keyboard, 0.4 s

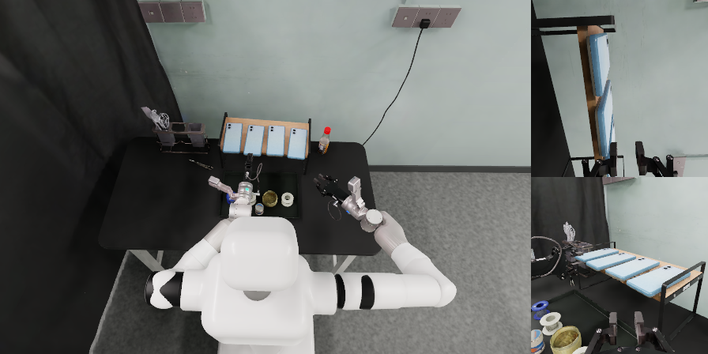R 230 1067 654, -70 0 72, 72 0 70, 22. L -51 1074 763, 10 1 99, 1 -100 1, 22. Camera 1263, 1 85 53, 100 -1 0

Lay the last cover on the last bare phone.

L> a15 r31 s34
